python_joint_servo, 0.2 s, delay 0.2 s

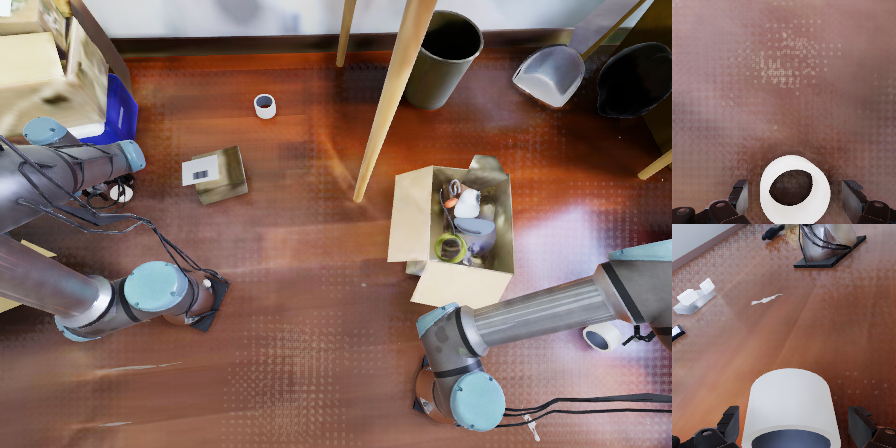R joints 34 -45 75 -68 -116 9, 301 -802 51, -76 34 -56, 60 70 -39, 87. L joints 130 -82 132 -140 -90 -10, 233 752 25, 0 0 -100, -76 65 0, 79. Camera -18 -20 976, 37 7 -92, 32 -95 6
right.servo_j([0.598, -0.791, 1.309, -1.192, -2.022, 0.153])
right.gripper.move(0.087)
left.servo_j([2.266, -1.426, 2.297, -2.442, -1.573, -0.173])
left.gripper.move(0.079)

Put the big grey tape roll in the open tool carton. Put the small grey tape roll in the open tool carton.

right.servo_j([0.583, -0.793, 1.362, -1.248, -2.035, 0.143])
right.gripper.move(0.084)
left.servo_j([2.266, -1.411, 2.303, -2.464, -1.573, -0.173])
left.gripper.move(0.074)
